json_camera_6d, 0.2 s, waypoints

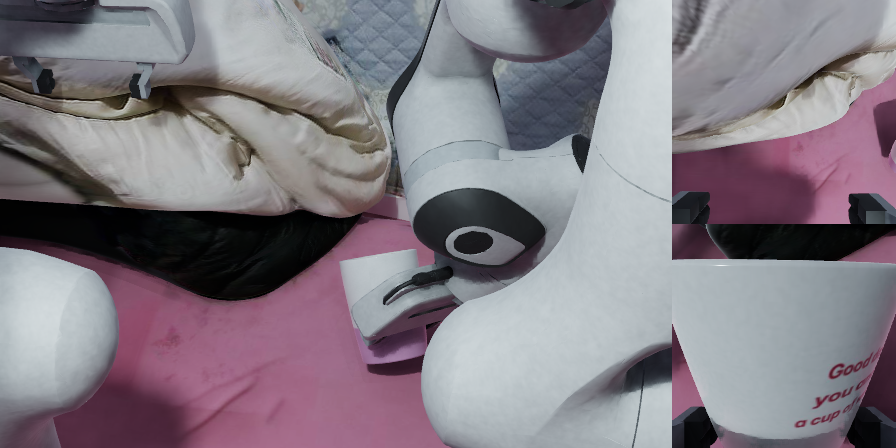R 68 103 1040, -54 53 66, 72 -12 68, 71. L -226 -130 943, 2 73 69, 99 6 -10, 78. Camera 885, 0 -71 -71
{"right": {"position": [0.068, 0.103, 1.040], "rotation": [-0.441, -0.841, 0.315, 0.720, -0.122, 0.683], "gripper": 0.071}, "left": {"position": [-0.226, -0.130, 0.943], "rotation": [0.113, -0.683, 0.722, 0.993, 0.063, -0.096], "gripper": 0.078}}

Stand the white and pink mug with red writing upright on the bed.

{"right": {"position": [0.062, 0.116, 1.033], "rotation": [-0.507, -0.860, -0.045, 0.515, -0.345, 0.785], "gripper": 0.067}, "left": {"position": [-0.226, -0.130, 0.943], "rotation": [0.113, -0.683, 0.722, 0.993, 0.063, -0.096], "gripper": 0.078}}
